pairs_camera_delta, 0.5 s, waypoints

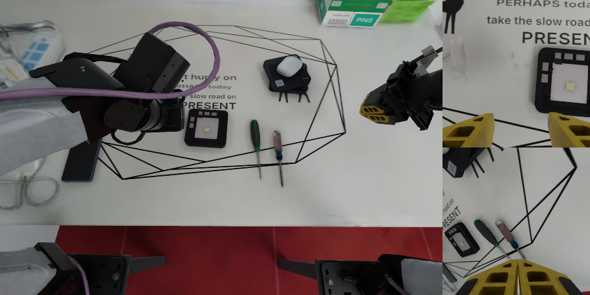R 293 -75 459, -37 13 92, 71 68 19, 0. L -123 -70 492, 0 -11 99, 100 -3 0, 41. Camera 555, 0 -41 -91

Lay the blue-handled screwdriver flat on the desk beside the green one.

R: position x=-1 y=+0 z=+0 rotation rx=-0.7 ry=-0.4 rz=+0.0 | L: position x=-54 y=+4 z=-5 rotation rx=+1.5 ry=+1.2 rz=+2.6 grip=+7
